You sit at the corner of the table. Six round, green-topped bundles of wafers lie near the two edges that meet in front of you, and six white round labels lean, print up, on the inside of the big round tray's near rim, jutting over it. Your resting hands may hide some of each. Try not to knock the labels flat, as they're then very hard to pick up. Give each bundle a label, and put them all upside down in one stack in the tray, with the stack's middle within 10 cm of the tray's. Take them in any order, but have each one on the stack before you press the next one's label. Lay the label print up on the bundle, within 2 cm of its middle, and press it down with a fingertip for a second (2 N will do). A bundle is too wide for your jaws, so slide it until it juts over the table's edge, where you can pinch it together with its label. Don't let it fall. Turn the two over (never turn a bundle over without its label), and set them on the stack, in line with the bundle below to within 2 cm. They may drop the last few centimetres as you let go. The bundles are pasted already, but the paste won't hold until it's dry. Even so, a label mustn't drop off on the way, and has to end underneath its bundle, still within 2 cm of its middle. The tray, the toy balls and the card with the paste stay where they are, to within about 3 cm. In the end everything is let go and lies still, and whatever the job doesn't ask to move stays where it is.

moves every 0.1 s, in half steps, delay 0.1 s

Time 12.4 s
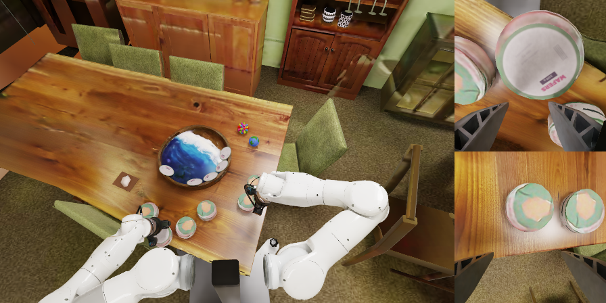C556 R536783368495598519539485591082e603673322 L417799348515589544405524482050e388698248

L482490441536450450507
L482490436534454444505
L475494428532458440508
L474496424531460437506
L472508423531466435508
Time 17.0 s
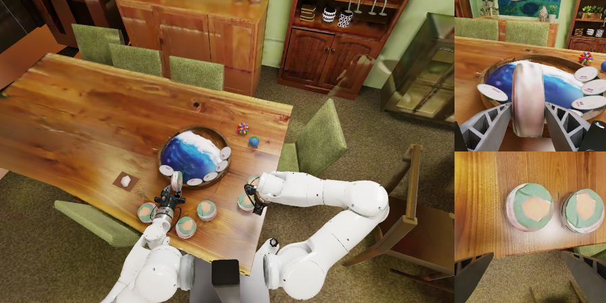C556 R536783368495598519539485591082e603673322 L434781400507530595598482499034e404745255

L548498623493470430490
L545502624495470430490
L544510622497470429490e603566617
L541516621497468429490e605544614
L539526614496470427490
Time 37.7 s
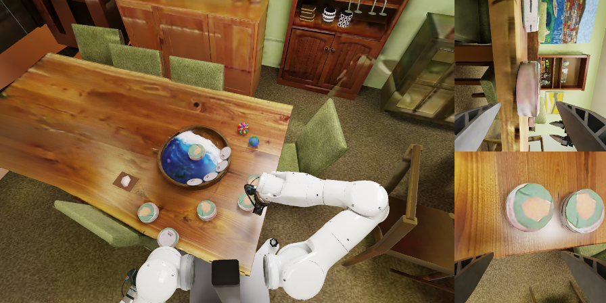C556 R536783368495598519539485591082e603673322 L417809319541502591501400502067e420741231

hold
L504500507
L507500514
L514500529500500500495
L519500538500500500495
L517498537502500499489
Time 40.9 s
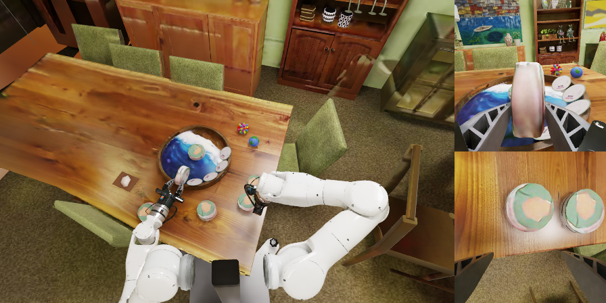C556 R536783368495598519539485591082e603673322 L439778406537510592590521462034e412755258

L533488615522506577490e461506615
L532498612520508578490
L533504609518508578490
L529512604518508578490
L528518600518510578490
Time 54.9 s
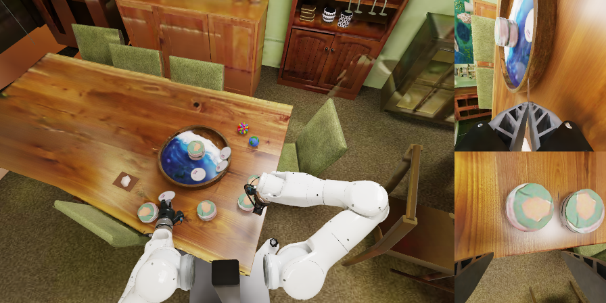C556 R536783368495598519539485591082e603673322 L419788374492544590509590457000e408734235

L379518431501490508500e515432452
L410514448500492506500e507452472
L439510464500494506500
L473504482
L489504491
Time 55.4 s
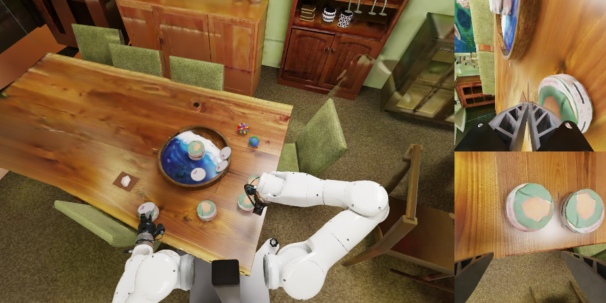C556 R536783368495598519539485591082e603673322 L400791362485542589507591458000e411722226

hold
hold
hold
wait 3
L500506500
L500512500
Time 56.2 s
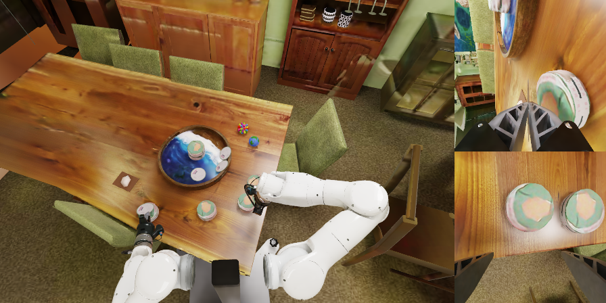C556 R536783368495598519539485591082e603673322 L400792362485542589507591458000e411722225

L501518502
L501522502
L503518501
L504512501
L503504503500502500515
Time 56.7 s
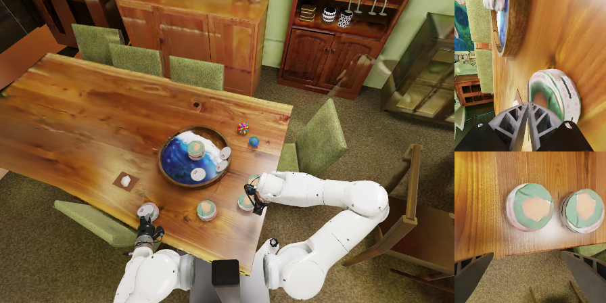C556 R536783368495598519539485591082e603673322 L399796362484543589507590458000e411724226

L503502503500502500515
L501500504500500500510
hold
hold
hold
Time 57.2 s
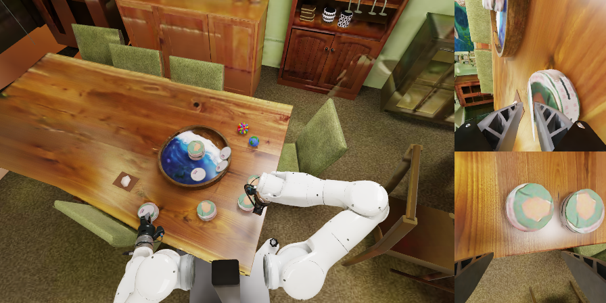C556 R536783368495598519539485591082e603673322 L399796362485543589507590458014e411724226

L502496495
L502494489
L503490478
L505484471
L502486476497500499500
L499490485496500499500
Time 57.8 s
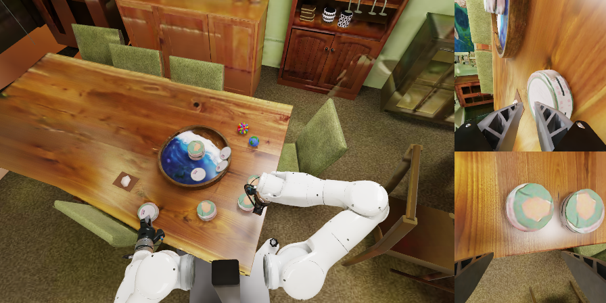C556 R536783368495598519539485591082e603673322 L401794357485544589507590457014e411720225

L490500508485504499496
L481512525473506496500
L474514549467508496494
L473522556463508496500
L474522549470508498492
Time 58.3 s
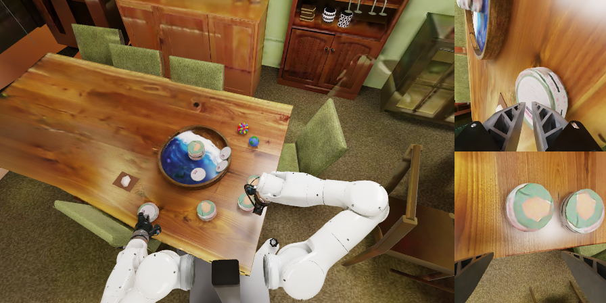C556 R536783368495598519539485591082e603673322 L397799364492566575508575434004e402719232

L478522535477506500495
L486522515487502500500
L494514506
L499516498
L499510498e494494506
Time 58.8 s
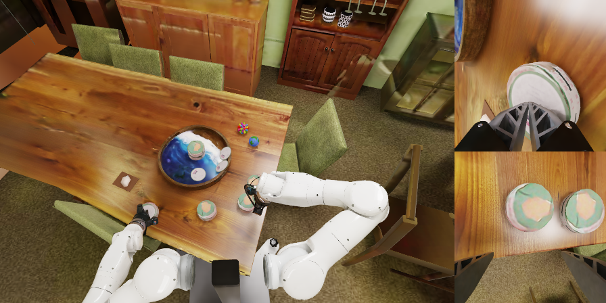C556 R536783368495598519539485591082e603673322 L394803368494573568506568427000e393721243

L499508496e495492504
L500510494
L500510494
L499508492
L499508492
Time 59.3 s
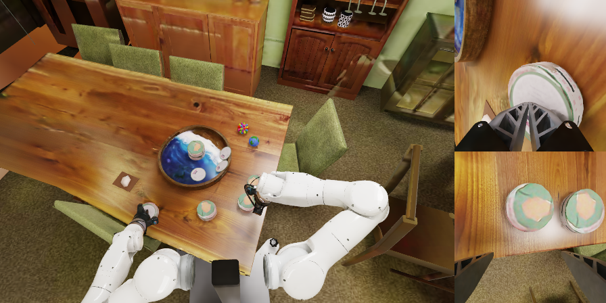C556 R536783368495598519539485591082e603673322 L394803369494572569506569428000e392719244

L499508492
L499508492
L500508494
L500508494
L500508494
L500508494
L500508494
L500508494
L500508494
L500508494
L500500494496502501500
L500494494
L497482499494514513514
L496470506491528524507
L491466518488544538507
L489464525486554547500
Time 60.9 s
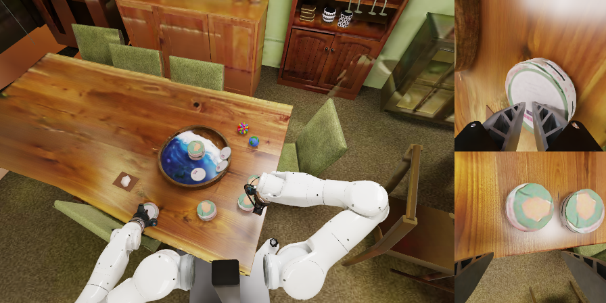C556 R536783368495598519539485591082e603673322 L394801367495578562480560423007e388714248

L486470532485558548511
L484474535479558545509
L479480545472558541516
L478486554466556537512
L476498555460544526515
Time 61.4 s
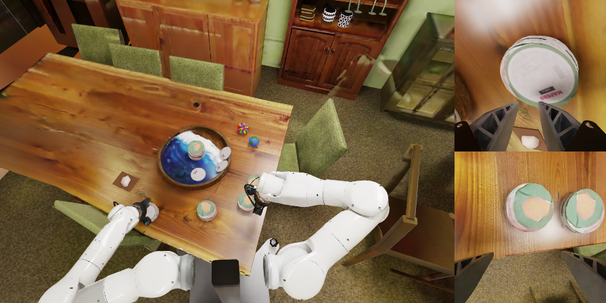C556 R536783368495598519539485591082e603673322 L390798374492590543424522439028e381705268

L480510553453532516510
L485524543463518510506
L490534533477508506500
L499542504487504500500
L504532501
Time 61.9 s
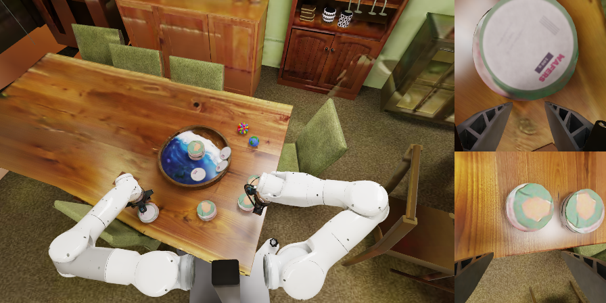C556 R536783368495598519539485591082e603673322 L387806381490598516414500449038e379699295

L511518488
L519504483
L528496471
L529494462
L534494457
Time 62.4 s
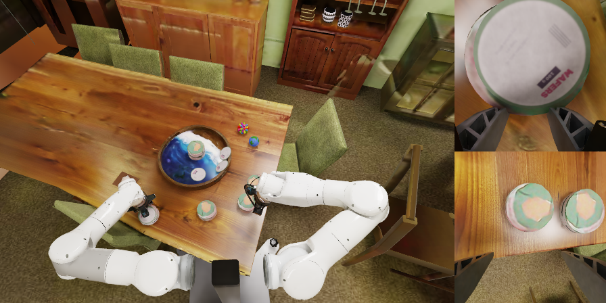C556 R536783368495598519539485591082e603673322 L390809374490598516414499449038e379700292

L534492459
L538494455
L538494455
L539494453
L539496453
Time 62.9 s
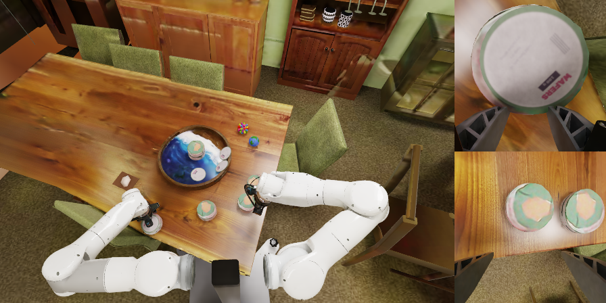C556 R536783368495598519539485591082e603673322 L397808361489598516414499449039e378702281

L538494455
L537496454
L531496462
L529498467
L520498478
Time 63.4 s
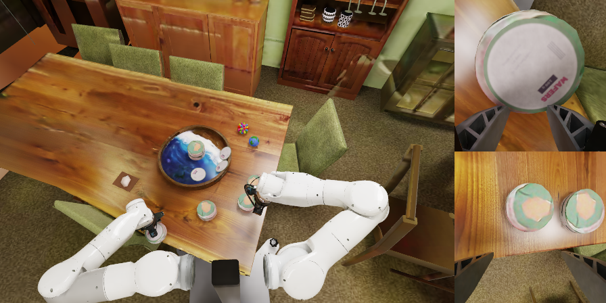C556 R536783368495598519539485591082e603673322 L404807351489598517414500449039e378704272

L514498487
L508496497
L504494505
L501482510
L498470518
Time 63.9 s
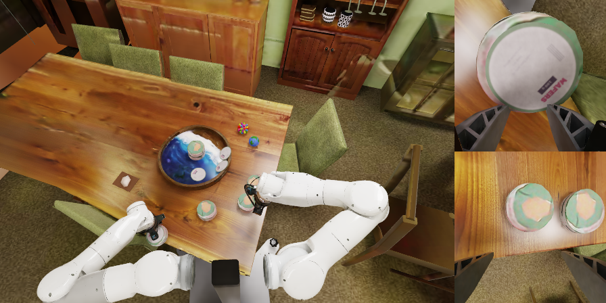C556 R536783368495598519539485591082e603673322 L404806349490598515414499449039e379704271

L496466520
L498470518
L502482512
L503490509
L504492507
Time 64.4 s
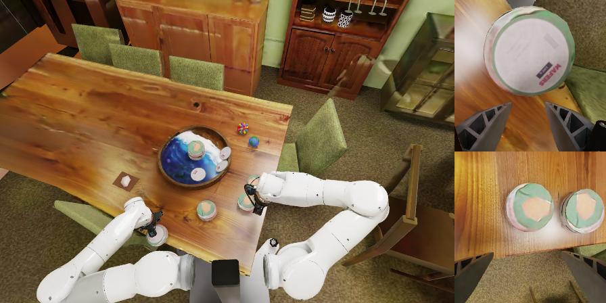C556 R536783368495598519539485591082e603673322 L403802351490598516414499449039e379704270

L503492508
L503494509
L503494509
L504496507
L503496503
hold
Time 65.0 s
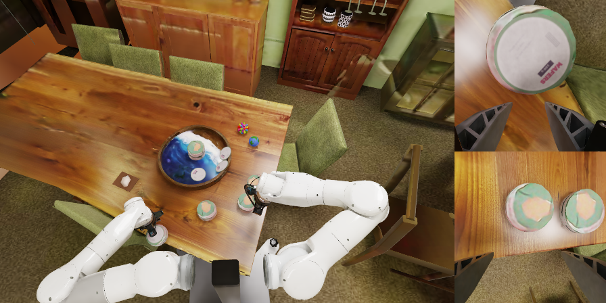C556 R536783368495598519539485591082e603673322 L404801352490598517414500450039e379705268

hold
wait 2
L501496497508494497505
L502492493516490492505
L502484482534484482506
L504480473546476474500
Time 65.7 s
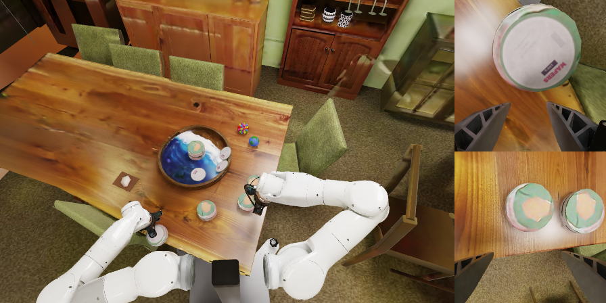C556 R536783368495598519539485591082e603673322 L404798352495595531417514445045e387706255

L505480460550470466507
L506478456553472458506
L501484447552474455508
L493490441551474451506
L492500433548478448509
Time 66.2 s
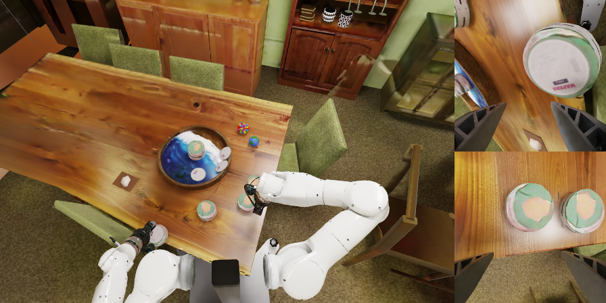C556 R536783368495598519539485591082e603673322 L406791343516566574446568451056e415711220

L490508427547482446507
L489530425545488447508
L491550425546494448505
L496574440538498457500
L500592456531502466500
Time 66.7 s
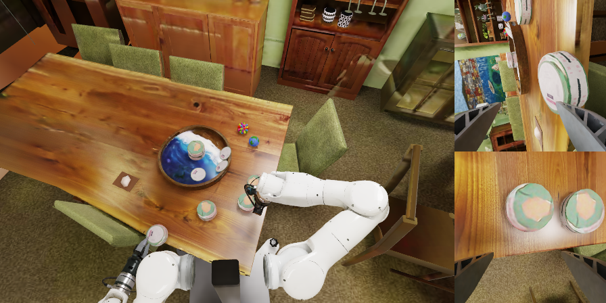C556 R536783368495598519539485591082e603673322 L405797326529516594489599487066e423723220

L501580478519502481500
L501564491508502491500
L501532496
L499514498
L499504498
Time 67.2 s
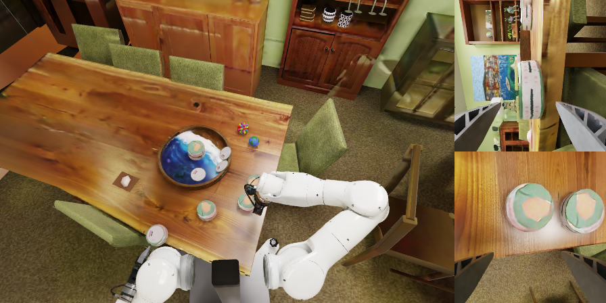C556 R536783368495598519539485591082e603673322 L405809324531503595499600497066e418739230

hold
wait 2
L504500507
L505500515
L508500529500500500496
L511500538
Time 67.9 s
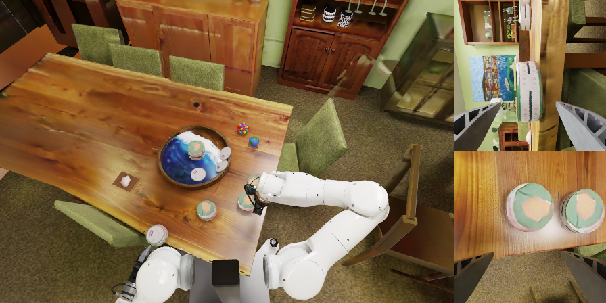C556 R536783368495598519539485591082e603673322 L406809327532504595498600497065e419740231

L513498538502498499489
L512498534499498498491
L508500523499500498491
L505496513502500499495
L502500506500500500460
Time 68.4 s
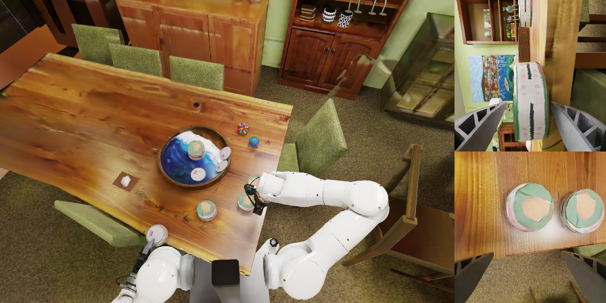C556 R536783368495598519539485591082e603673322 L408809334532503595499600497051e419741231

L501500502500500500460
L500500500500500500464
L500500500500500500466
L500500500500500500466
L500500500500500500466
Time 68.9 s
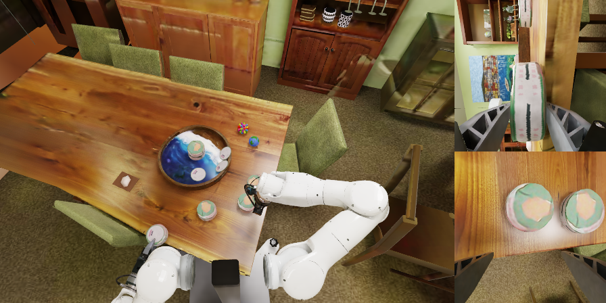C556 R536783368495598519539485591082e603673322 L408809334532503595499600497035e419740231

L500492500
L500484500
L502466512498498494490
L505452521497498491490
L517440551494498477490
L527436578490496463490
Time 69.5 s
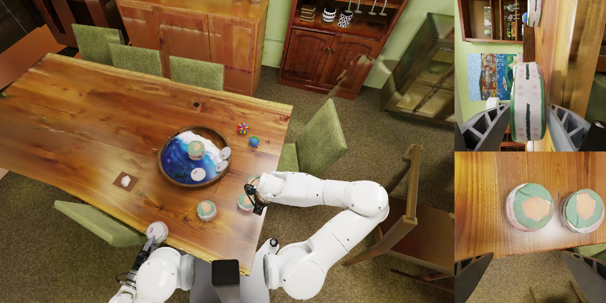C556 R536783368495598519539485591082e603673322 L410802339531506595508599491035e419737229

L539432601488496458490
L543438608486496454490e474492509
L548440615487496449490e457498523
L556450614484498448490
L557452616484496446490
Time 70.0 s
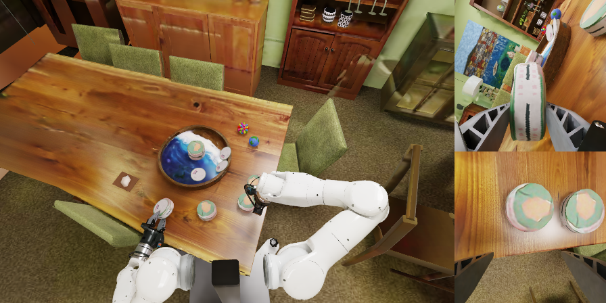C556 R536783368495598519539485591082e603673322 L419789367528508596551584479034e415738232

L555452618483496444490
L557458618482494441490
L555460618483492438490
L555464617482492434490
L552464615481490432490
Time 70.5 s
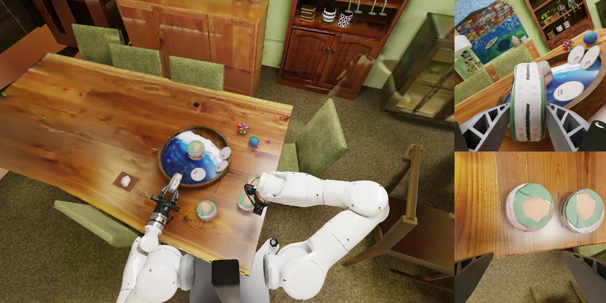C556 R536783368495598519539485591082e603673322 L431781398524512596588538473034e412750249

L549468612482488428490
L548474608481486426490e544564599
L541478600482484428490e556556595
L537480595482484428490
L532486588483482425490
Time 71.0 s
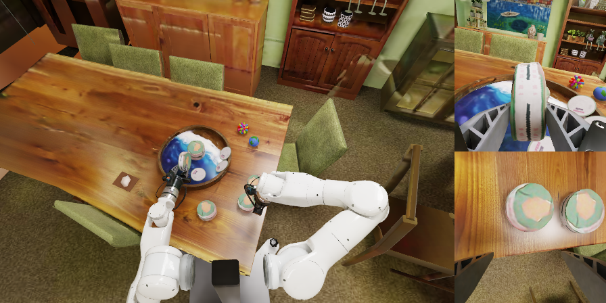C556 R536783368495598519539485591082e603673322 L442777425520517596594470486034e424765274

L528484583483480425490
L524490576481478426490
L521488573484476427490
L518492566486476427490
L517496562486476427490
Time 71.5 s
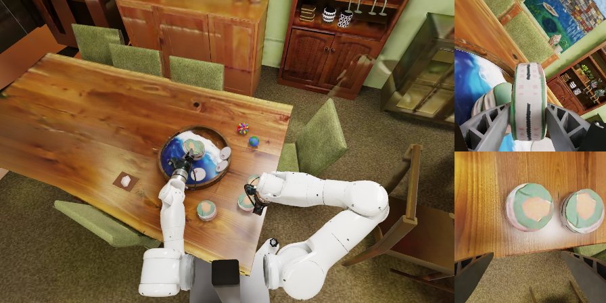C556 R536783368495598519539485591082e603673322 L449776445514522597554417512034e448770294

L512498553486476429490
L512498547487476432490
L507500533492482452490e531484534
L505498521495488468490e506492517
L501500510497496486490
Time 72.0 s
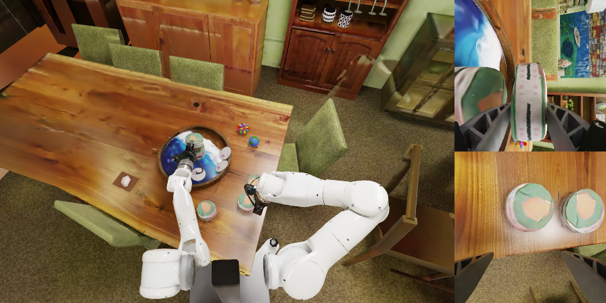C556 R536783368495598519539485591082e603673322 L451777455509527596505404527034e463766306

L504492505
L501494502
L498494501
L498494501
L498494501
L498494501
L501496502
hold
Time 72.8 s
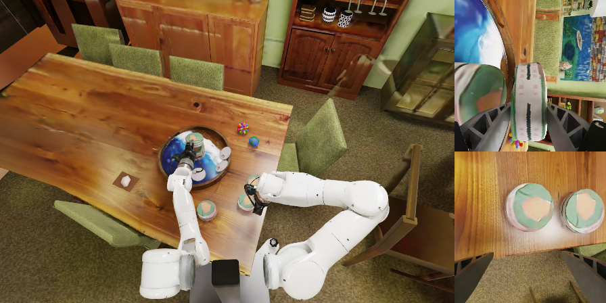C556 R536783368495598519539485591082e603673322 L451776455509527596503404527034e463765307

hold
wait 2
L500504500
L500508500
L501516497
L501524497
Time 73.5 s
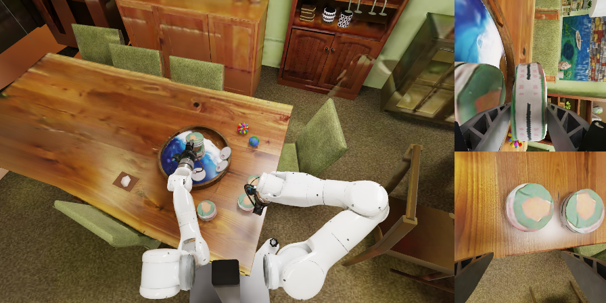C556 R536783368495598519539485591082e603673322 L452777456509526596502403526034e462766307

L499526498e478508491
L499522498e476508491
L501514497501500502536
L503510497500500500536
L501508497498500501529
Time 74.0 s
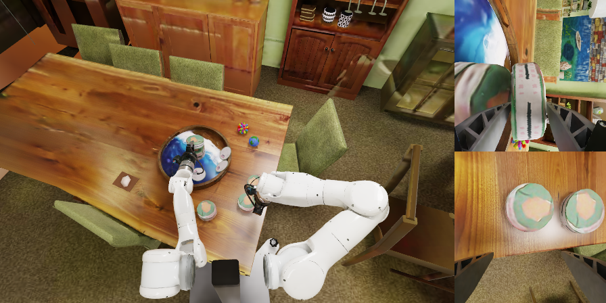C556 R536783368495598519539485591082e603673322 L452780456509525596502403525060e460767306

L501510497498500501509
L501508497
L501508497
L501508497
L501508497
L499506498
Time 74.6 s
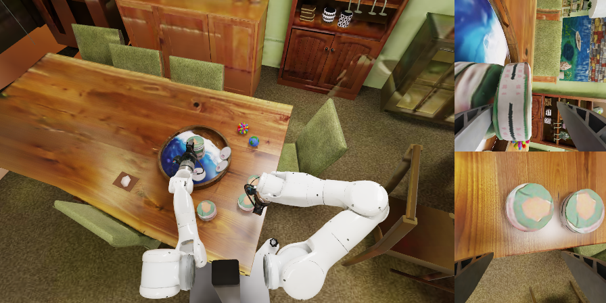C556 R536783368495598519539485591082e603673322 L452781455509526596503403525068e460767306

L499504498
hold
hold
hold
R492494513504492507492 L501500496
R484488527510484516492 L499500490
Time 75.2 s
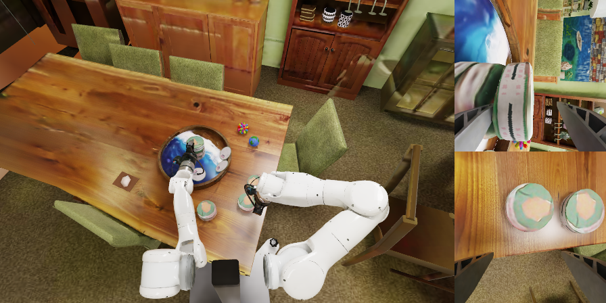C556 R535783369492598520537484592079e603673321 L452781455508526596503403526068e460767304

R468486553520470527478 L499500479
R454484577528458533482e517500475 L499498473
R448496594534450531473e498502505 L494492464
R446508607540446524481 L490486459e489512462
R443524610543446515477 L467474446497496499500e484512453
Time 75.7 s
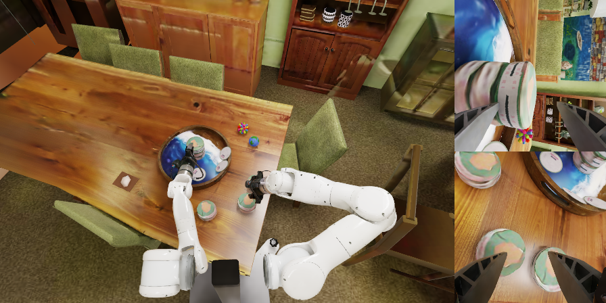C556 R521780390456583535504463593041e604677321 L451780447509526596502403526068e460769298

R440530616547444507485 L448468435496494501500
R438530614552442499490 L425454428499490503500
R441532613557444493500 L406456422496486501500
R444526597555448488500 L396456424494482502500
R450522589554452484500 L394460424492480503500e477504463
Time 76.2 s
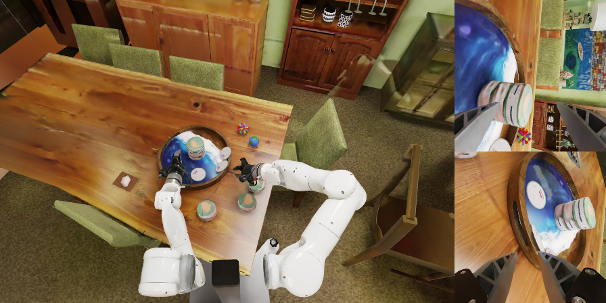C556 R504787417436565541460427555024e591685338 L431771428499531595500405531068e458771287

R461512566540466488500 L393466427494480500500e472504467
R478510546527478493500 L389472428494478500500
R491504522513490495500 L384480432491474499500
R501502508 L383484434491474499500
L388488439493476498500
